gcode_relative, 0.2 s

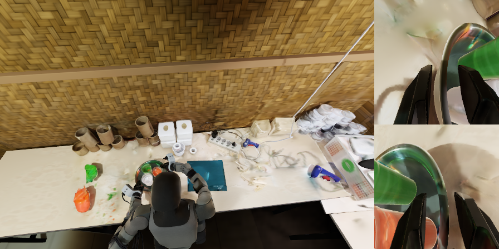R 338 96 49, 39 75 -54, 44 -67 -60, 27. L 224 255 53, 85 17 -49, 47 -65 59, 26. Camera -115 -58 1088, 61 -4 -79, -7 -100 -1

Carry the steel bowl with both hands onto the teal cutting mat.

T1 G91 G1 X-0.1 Y0.1 Z-0.5 A-0.3 B0.1 C0.1 S0.0
T2 G91 G1 X0.5 Y-0.3 Z-0.4 A-0.2 B0.0 C0.1 S0.0
